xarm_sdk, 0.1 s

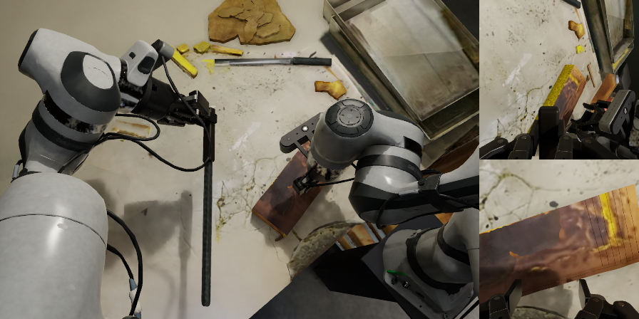R 291 -225 90, -5 -2 -100, -8 -100 3, 70. L 524 -81 239, -43 -55 -71, -43 -57 70, 25. Camera 233 58 943, 24 -19 -95, -61 -79 0
right.set_servo_cartesian([291.0, -225.0, 90.0, 178.4, 2.8, -4.5])
right.set_gripper_position(663)
left.set_servo_cartesian([524.4, -81.0, 238.8, 135.4, 0.5, -37.7])
left.set_gripper_position(237)

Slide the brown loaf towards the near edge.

right.set_servo_cartesian([254.8, -187.8, 94.9, 180.0, 2.3, 4.7])
right.set_gripper_position(661)
left.set_gripper_position(2)
